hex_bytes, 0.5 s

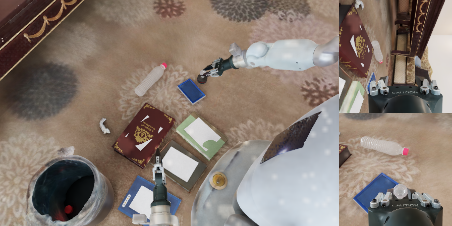R 175 1005 732, -68 71 19, 28 1 96, 33. L -41 874 264, -6 7 100, -6 -100 6, 67. Camera 1100, 0 90 45, 100 0 0

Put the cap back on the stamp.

7327FE884800801803CE7800800800800800800545
